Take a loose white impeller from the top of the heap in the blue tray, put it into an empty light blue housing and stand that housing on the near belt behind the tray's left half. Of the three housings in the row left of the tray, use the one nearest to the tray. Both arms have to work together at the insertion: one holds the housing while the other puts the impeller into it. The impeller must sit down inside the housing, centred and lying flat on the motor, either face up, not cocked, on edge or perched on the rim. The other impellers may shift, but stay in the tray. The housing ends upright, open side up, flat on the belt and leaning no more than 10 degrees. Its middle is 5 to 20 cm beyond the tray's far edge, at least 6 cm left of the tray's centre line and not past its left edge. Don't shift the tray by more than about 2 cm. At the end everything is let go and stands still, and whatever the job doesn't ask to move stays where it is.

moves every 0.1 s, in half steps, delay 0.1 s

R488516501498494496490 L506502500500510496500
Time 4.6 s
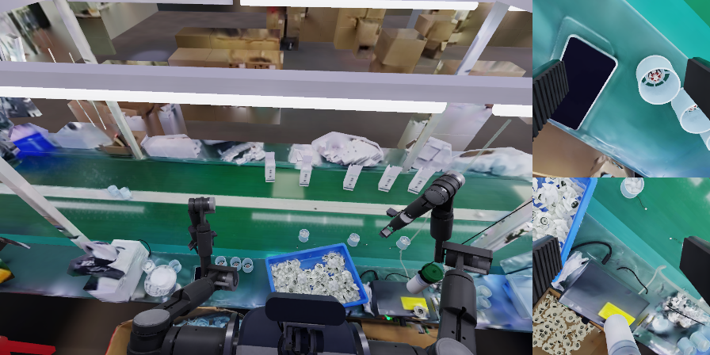C546 R625713380504596526580481557074e660700348 L424780392499600494581504559075e441755347

R478536499496486492490 L514504493499520490500
R460562499493474484492e500514496 L524506492501534482500
R444584498491466481500e496516498 L534508492502548476500
R439596494487462477500 L537508490506554472500
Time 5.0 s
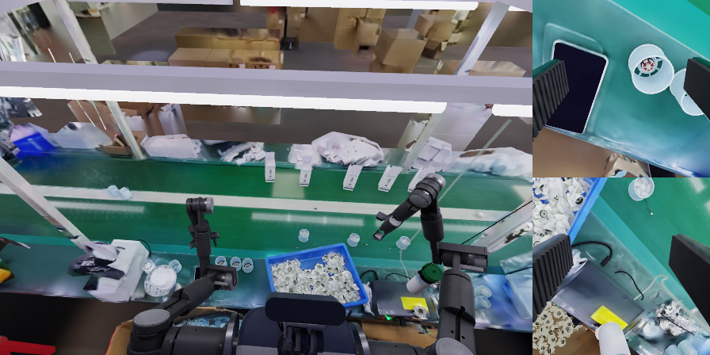C546 R618722381508597524569477569063e659702349 L428780392507600495592495538075e440755347

R432602494486458475500 L539508487508558469500
R426606495485456477500e457524515 L537510488510558471500
R426606495483456477500e455518515 L537510490514556471500
R432604494481458477500 L537510490518556469500e473524482
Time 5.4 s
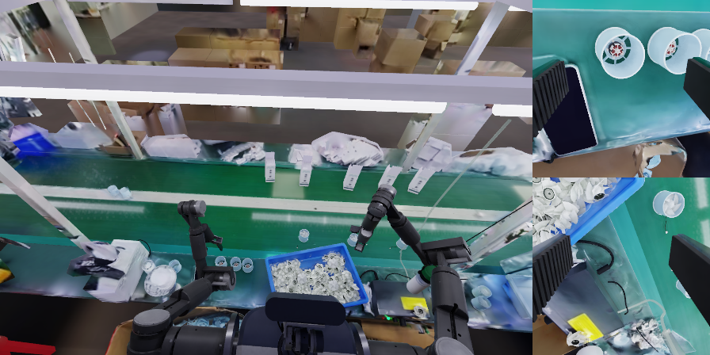C546 R603743381518597519539476589063e651708351 L437782391527596494596473492075e438758345

R427604493481458479500 L537510490520554469500e467526480
R431608492479458481500 L533514488522554473500
R434610494477458481500 L535514488526554472500
R456610495479462481500 L535516490528550470500
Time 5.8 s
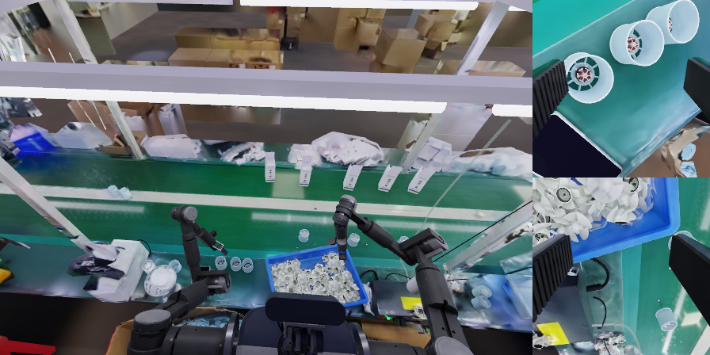C546 R588764382528595513505486599063e638713354 L446783389546589494573459446075e432762341

R474612494479464483500 L533518490530548470500
R494586494485480491500 L531520488534548472500e459536458
R508558496494494496500 L531520488536546472500e457536455
R508530496 L527526488538544474500
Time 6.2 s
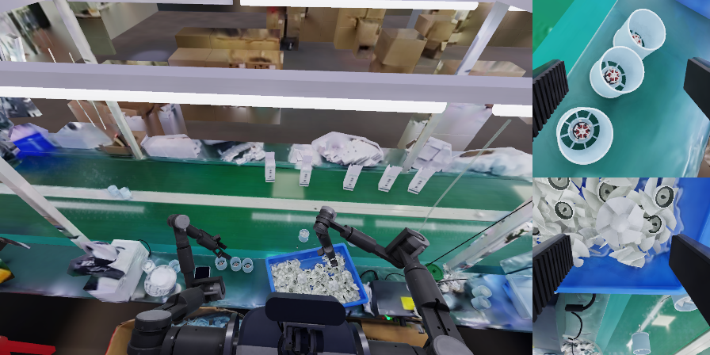C546 R583783382535593508483498598063e630719354 L455786389564577495535466413075e426769334

R504512494 L529528490540542471500
R502506496 L525528488538536474500
R502504496 L521528489537532476500
R502504496 L515524491521518487500
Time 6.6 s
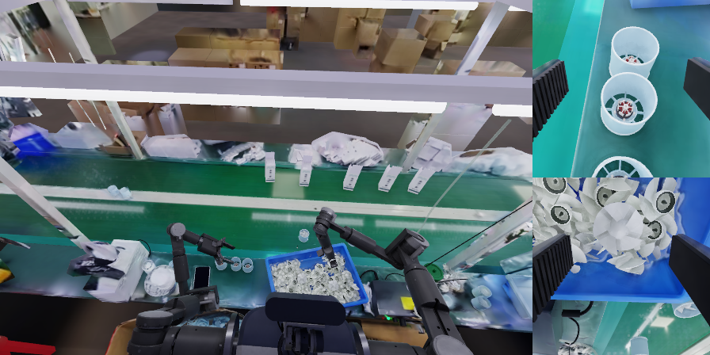C546 R584785382534594508482498598063e630720354 L462790388577563495499494400075e420774326

R502504496 L508520494504504496500
L504510496
L500504496
hold
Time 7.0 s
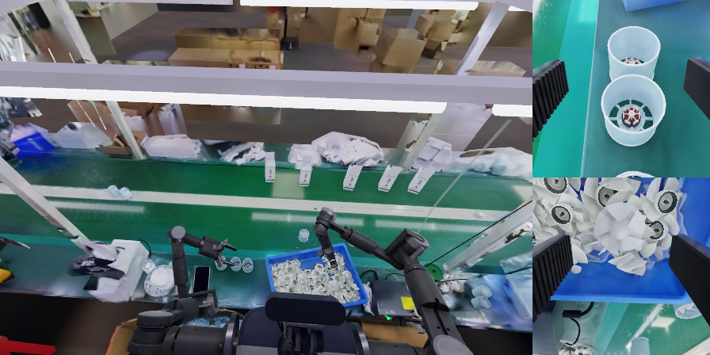C546 R584785382534594508482498598063e631721354 L463793387580560495494500400075e419776323

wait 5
R504518500 L514512495500502500500
R508536501502500500500 L525524490
R514548501 L539540485500506500500
R518554501502500498500 L551552483500508500500
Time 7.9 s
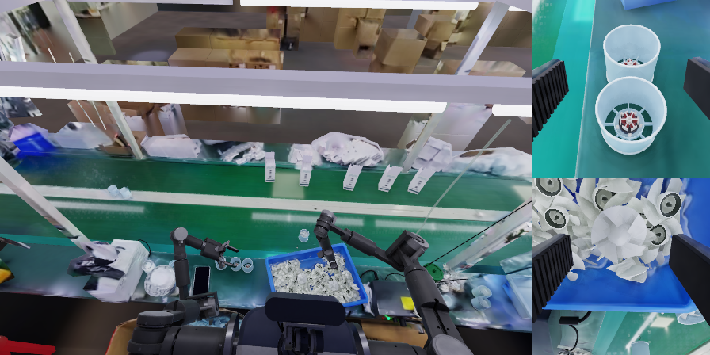C546 R585790382534593509482497598063e632723353 L467797386580560494493500400075e421777321

R516540499 L549548487
R512526497 L543542489
R506514500 L530530492e495508482
R502504500 L520518493e485506487
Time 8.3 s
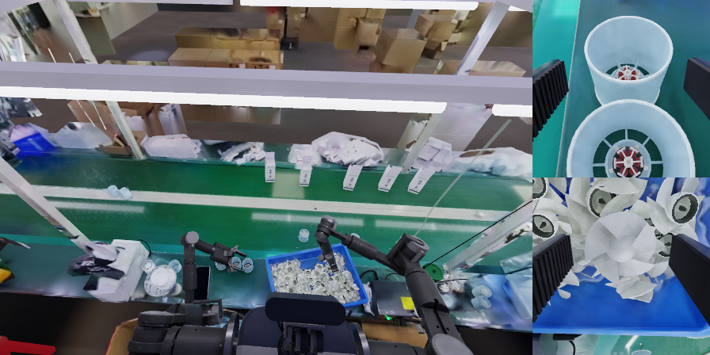C546 R587798382535593510482497598063e634726351 L476806384580560493490500400075e425779316

L506512496
L502504498
hold
hold
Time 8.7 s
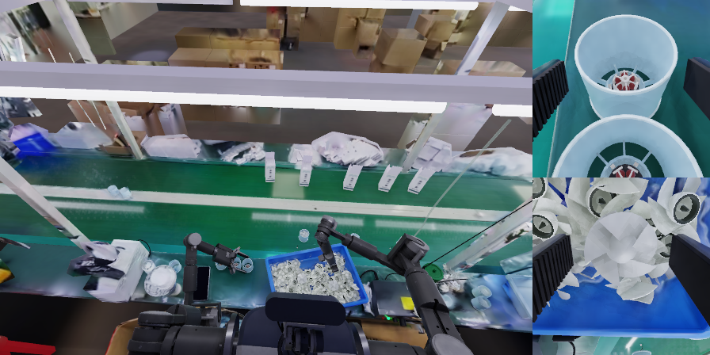C546 R588798382535593509482497598063e634727351 L478808383580560492490500401075e423780315

R500500500500500500495 L498500500500502500495
R500500500500500500495 L500500500500502500495
R500500500500500500495 L500500500500500500492
R500500500500500500492 L500500500500500500492
R500500500500500500495 L500500500500500500492
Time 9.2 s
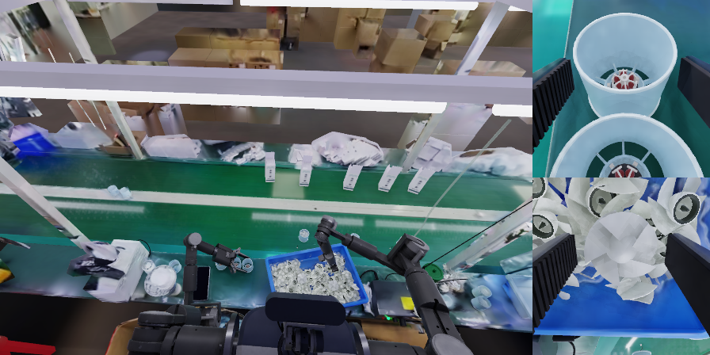C546 R588798382535593509482497598058e634727351 L478808383579560492489500401067e423780315

R500500500500500500492 L500500500500500500492
R500500500500500500492 L500500500500500500492
R500500500500500500495 L500500500500500500492
R500500500500500500492 L500500500500500500492
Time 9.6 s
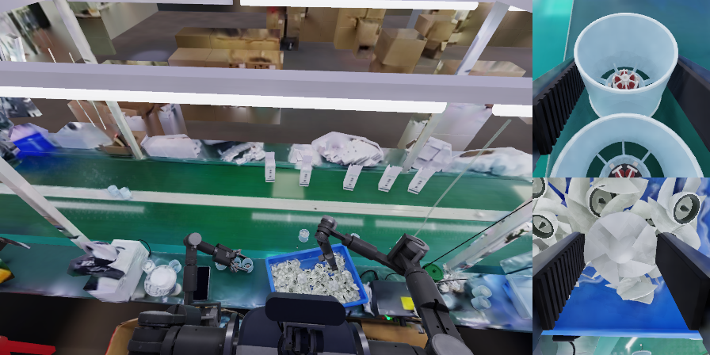C546 R588798382535593509482497598047e634727351 L478808383579560492489500401056e423780315

R500500500500500500495 L500500500500500500492
R500500500500500500495 L500500500500500500495
R500500500500500500506 L500500500500500500495
R500488500 L502484502500502500506
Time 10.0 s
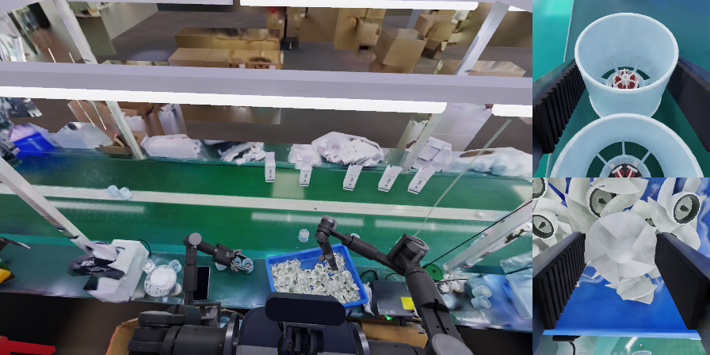C546 R588798382535593509482497598047e634726351 L478808383579560492490500401054e423780315

R500474500 L502468504
R500454502 L507442510502506500500
R500438502 L509422513502510500500
R486420505502506506500 L517404519502514500500e492464569
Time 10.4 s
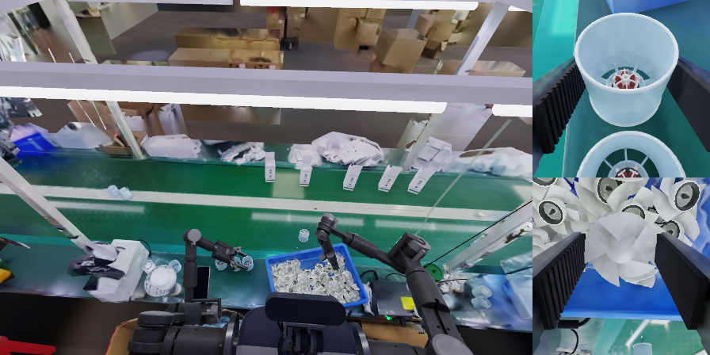C546 R588792381536593509482498598047e634724352 L478800384579560488486499401054e424777320

R474406506503512514500 L525392518502516500500e493456579
R440416508503518520500 L551414519504512500500
R412430510503524522500 L583436519504506500500
R394446505500522524500 L605466509
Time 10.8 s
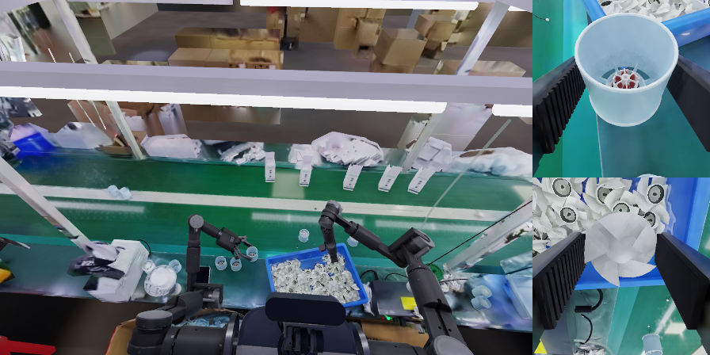C546 R580775382527596506494495600047e630717355 L487781387578560482477500403055e425770333

R386458505500522524500 L615488507e535490512
R386460505499524522500 L616498501e523492509
R384460503497522522500 L610504499
R384462505495518520500 L600502500
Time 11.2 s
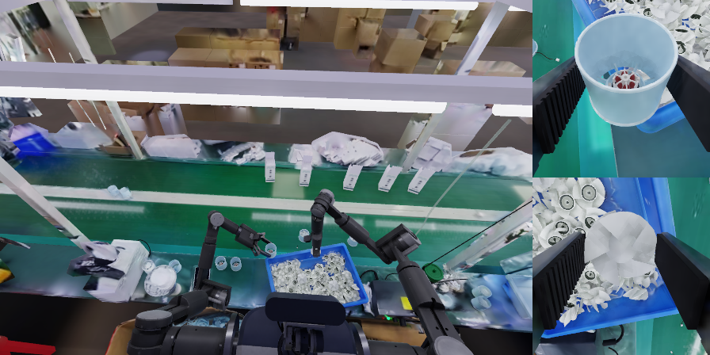C546 R557766383511599502514496599047e616714357 L511778389578560482477501403055e433767336

R386466505497516516500 L592500498e515486515
R409492512499510508500 L568498500e489488519
R429518517 L538504500
R455522513 L518502501
